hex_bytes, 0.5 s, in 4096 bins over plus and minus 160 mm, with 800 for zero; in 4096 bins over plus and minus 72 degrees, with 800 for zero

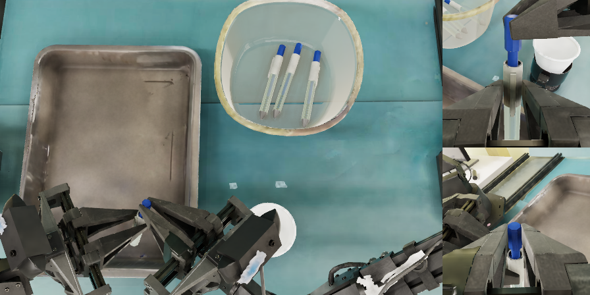R -87 589 82, -75 15 64, 65 36 67, 11. L -110 637 71, 85 34 40, 46 -11 -88, 14. Camera 812, 0 97 26, 100 0 0

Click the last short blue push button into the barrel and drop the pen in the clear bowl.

75D803821800800800FFF8047F480C800800800FFF
